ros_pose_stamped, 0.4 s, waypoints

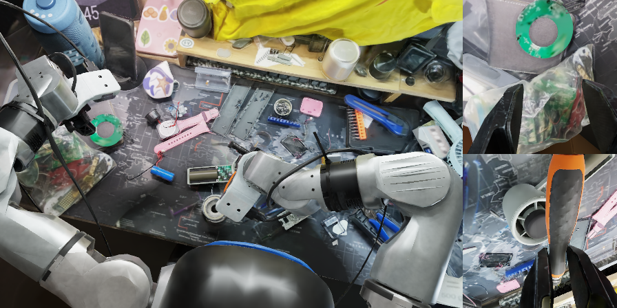R 239 35 109, 27 22 -94, 25 92 29, 13. L 246 355 121, -1 9 -100, -67 -74 -6, 44. Camera 86 26 737, 26 6 -96, 23 -97 0
right_pose: {position: {x: 0.2387, y: 0.0354, z: 0.1092}, orientation: {x: 0.146, y: 0.974, z: 0.129, w: 0.117}}
right_gripper: {position: 0.0132}
left_pose: {position: {x: 0.2461, y: 0.3553, z: 0.1205}, orientation: {x: -0.932, y: 0.361, z: 0.021, w: 0.039}}
left_gripper: {position: 0.0443}

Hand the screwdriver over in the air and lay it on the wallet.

right_pose: {position: {x: 0.3416, y: 0.0860, z: 0.1584}, orientation: {x: 0.148, y: 0.851, z: 0.380, w: 0.331}}
right_gripper: {position: 0.0000}
left_pose: {position: {x: 0.2458, y: 0.3559, z: 0.1205}, orientation: {x: -0.931, y: 0.361, z: 0.021, w: 0.037}}
left_gripper: {position: 0.0436}
